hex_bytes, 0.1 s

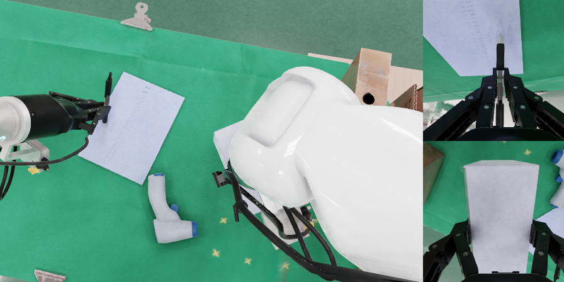R 62 681 170, 2 98 19, -93 9 -37, 64. L -219 821 328, 37 83 41, -80 6 59, 10. Camera 895, 0 95 30, 100 0 0

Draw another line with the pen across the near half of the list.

8568088257557D5812C7C8497E280F800800800FFF
